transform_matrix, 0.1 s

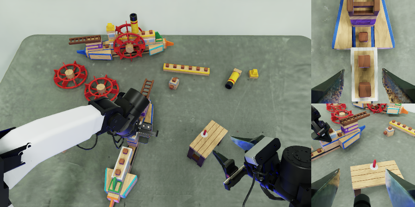R 234 -182 179, 71 54 -45, 61 -79 -1, 59. L 332 64 69, 34 -9 -94, -25 -97 0, 51. Camera -7 -8 715, 57 0 -82, 1 -100 0
right matrix: 0.358 0.607 0.710 0.234 0.267 -0.795 0.545 -0.182 0.895 -0.005 -0.446 0.179; gripper: 0.059
left matrix: 0.906 -0.248 0.342 0.332 -0.233 -0.969 -0.086 0.064 0.353 -0.002 -0.936 0.069; gripper: 0.051

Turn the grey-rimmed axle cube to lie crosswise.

right matrix: 0.427 0.539 0.725 0.255 0.224 -0.841 0.493 -0.183 0.876 -0.048 -0.480 0.214; gripper: 0.060
left matrix: 0.890 -0.265 0.371 0.324 -0.230 -0.963 -0.138 0.077 0.394 0.038 -0.918 0.116; gripper: 0.057
